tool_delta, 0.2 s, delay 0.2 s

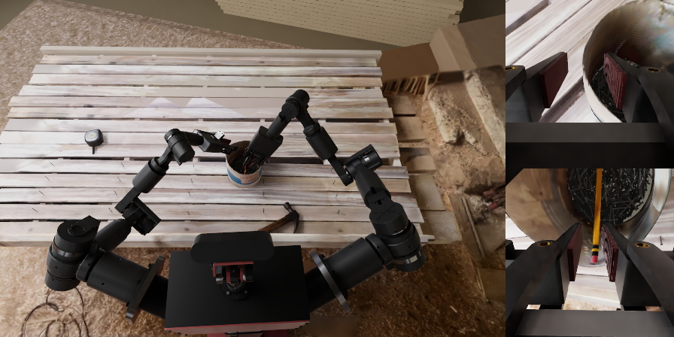R -24 1098 657, -40 91 -4, 89 38 -25, 20. L -96 1102 760, 48 77 43, 67 0 -74, 39. Camera 1360, 0 86 50, 100 0 0

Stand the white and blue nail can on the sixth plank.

R500500519500500500501 L502501523500500500483
